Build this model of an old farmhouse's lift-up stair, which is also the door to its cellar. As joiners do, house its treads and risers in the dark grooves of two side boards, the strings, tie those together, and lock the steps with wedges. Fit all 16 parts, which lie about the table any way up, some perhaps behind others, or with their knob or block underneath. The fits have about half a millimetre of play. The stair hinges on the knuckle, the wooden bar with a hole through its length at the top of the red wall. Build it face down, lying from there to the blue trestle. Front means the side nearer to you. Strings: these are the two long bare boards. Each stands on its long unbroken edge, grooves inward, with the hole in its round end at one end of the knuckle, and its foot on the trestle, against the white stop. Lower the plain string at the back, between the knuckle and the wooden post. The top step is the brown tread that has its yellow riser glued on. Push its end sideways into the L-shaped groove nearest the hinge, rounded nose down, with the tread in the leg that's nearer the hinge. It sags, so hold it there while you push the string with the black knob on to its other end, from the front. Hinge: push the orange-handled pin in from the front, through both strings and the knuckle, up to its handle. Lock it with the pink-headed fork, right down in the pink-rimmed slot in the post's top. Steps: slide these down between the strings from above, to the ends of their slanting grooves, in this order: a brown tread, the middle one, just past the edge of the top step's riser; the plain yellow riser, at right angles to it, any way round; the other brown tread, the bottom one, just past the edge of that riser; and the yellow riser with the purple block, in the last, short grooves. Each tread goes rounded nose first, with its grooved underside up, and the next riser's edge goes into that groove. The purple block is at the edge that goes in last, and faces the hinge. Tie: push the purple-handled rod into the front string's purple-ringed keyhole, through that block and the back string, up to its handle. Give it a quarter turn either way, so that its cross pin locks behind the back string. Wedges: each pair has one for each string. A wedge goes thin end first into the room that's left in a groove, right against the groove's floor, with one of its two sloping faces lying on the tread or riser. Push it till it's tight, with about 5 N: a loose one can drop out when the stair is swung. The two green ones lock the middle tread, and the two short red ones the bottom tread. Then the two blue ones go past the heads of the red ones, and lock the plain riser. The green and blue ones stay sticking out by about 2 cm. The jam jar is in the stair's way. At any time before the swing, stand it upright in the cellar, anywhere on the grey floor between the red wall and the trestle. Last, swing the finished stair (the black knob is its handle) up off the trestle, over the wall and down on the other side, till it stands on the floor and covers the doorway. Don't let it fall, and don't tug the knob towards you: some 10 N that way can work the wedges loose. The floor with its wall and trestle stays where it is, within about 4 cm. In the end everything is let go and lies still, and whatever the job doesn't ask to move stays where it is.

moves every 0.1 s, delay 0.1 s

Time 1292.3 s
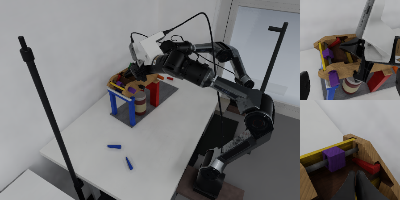C539 R474636452418557498471461588000 L496607421457546578579478557088

L483494500501495505500
L483494500502495505500
L483494500502495505500
L483494499501495505500
L483494499502495505500
L483494500502495505500
L483494499502494505500
L483494499502494505500
L483494499502495505500
L482495500501495505500
L482495500501495505500
L482495499501494505500
L482495499501495505500
L482495500501495505500
L483495500501495505500
L483495500502494504500
L482495500502495505500
L482494500501495505500
L482495499501495505500
L483495500502495505500
L482495500501495505500
L482495499501494505500
L482495499502494505500
L482495500501495505500
L482495500501495505500
L482495500502495505500
L483494500502495505500
L482495500502495505500
L482495499501494505500
L482495499501494505500
L482495499501495505500
L483494500502495505500
L483494500502495505500
L482494500502495505500
L483494500502495505500
L482495500502495505500
L482495500502495505500
L482495499501494505500
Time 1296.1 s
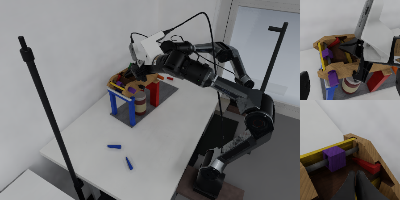C539 R474636452418557498471461588000 L496607421457546578579479557088

L482495499501494505500
L482495499501494505500
L482494500502495505500
L483494500502495505500
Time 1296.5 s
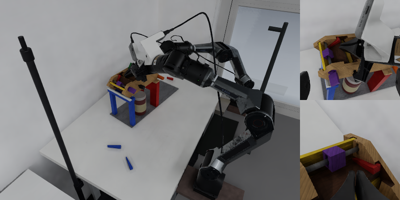C539 R474636452418557498471461588000 L496607421457546577579479557088

L483494500502495505500
L482495500502495504500
L482495500502495505500
L482494500502495505500
L482495499501494505500
L482495499501494505500
L482495499501494505500
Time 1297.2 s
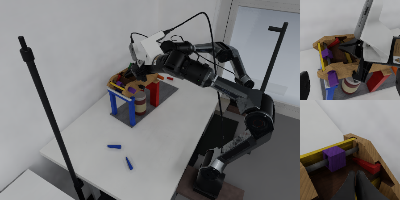C539 R474636452418557498471461588000 L496607421457546577579479557088

L482494500502495505500
L482494500502495505500
L483494500502495505500
L482495500502495505500
L482495500502494505500
L482495499502494505500
L482495499501494505500
L482495499501495505500
L482495500501495505500
L482495500502495505500
L482494500502495505500
L482495500502495505500
L482495499501494505500
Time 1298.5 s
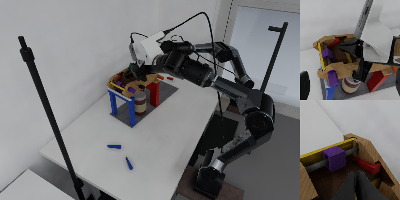C539 R474636452418557498471461588000 L496607421457546578579478557088

L482495499501494505500
L482495499501494505500
L482494500502495505500
L483494500502495505500
